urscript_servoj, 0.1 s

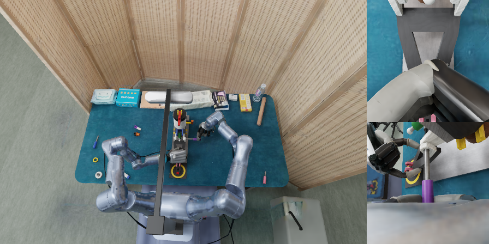R joints 70 -87 52 -55 82 62 -131, 419 -115 114, -60 52 -61, 71 -2 -70, 16, tips -8 104 113, -23 116 143, -29 85 92, -45 83 82, -60 78 70. L joints -74 -97 17 -87 79 59 62, 330 1 62, 41 0 -91, 0 -100 0, 56, tips -1 85 126, 15 131 146, 19 65 66, 34 65 59, 50 71 53. Camera -83 -48 1322, 46 2 -89, 5 -100 0
servoj([1.2278, -1.5183, 0.8997, -0.9609, 1.4367, 1.0884, -2.2891]) # right
rq_move(213) # right
set_thumb([-0.008, 0.104, 0.113]) # right
set_index([-0.023, 0.116, 0.143]) # right
set_middle([-0.029, 0.085, 0.092]) # right
set_ring([-0.045, 0.083, 0.082]) # right
set_little([-0.060, 0.078, 0.070]) # right
servoj([-1.2885, -1.6936, 0.2922, -1.5101, 1.3752, 1.0309, 1.0851]) # left
rq_move(105) # left
set_thumb([-0.001, 0.085, 0.126]) # left
set_index([0.015, 0.131, 0.146]) # left
set_middle([0.019, 0.065, 0.066]) # left
set_ring([0.034, 0.065, 0.059]) # left
set_little([0.050, 0.071, 0.053]) # left

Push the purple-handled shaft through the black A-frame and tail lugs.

servoj([1.2476, -1.5324, 0.9004, -0.9524, 1.4349, 1.0906, -2.2774]) # right
rq_move(255) # right
set_index([-0.023, 0.115, 0.143]) # right
rq_move(226) # left
